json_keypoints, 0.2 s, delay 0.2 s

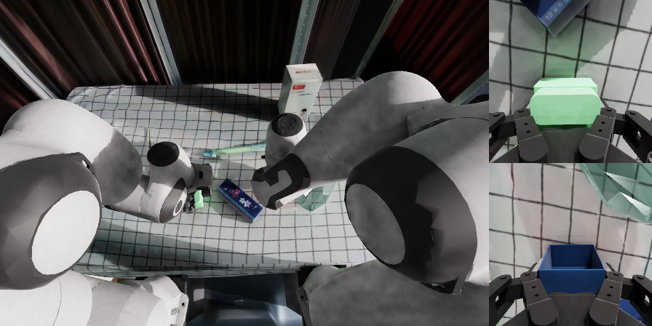R 348 -132 44, 0 -3 -100, -100 -3 0, 59. L 302 148 21, 0 -1 -100, -100 -4 0, 59. Camera 37 -19 868, 41 -1 -91, -5 -100 -1
{"right": {"points": [347.2, -128.9, 163.7, 387.3, -131.3, 43.8, 307.9, -133.4, 43.6]}, "left": {"points": [302.0, 149.0, 141.4, 261.9, 146.7, 21.5, 341.1, 150.2, 21.2]}}

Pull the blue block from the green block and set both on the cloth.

{"right": {"points": [345.8, -127.3, 163.2, 365.9, -130.3, 43.3, 326.3, -131.4, 43.2]}, "left": {"points": [299.9, 147.1, 143.4, 279.9, 145.7, 23.5, 319.1, 147.3, 23.4]}}
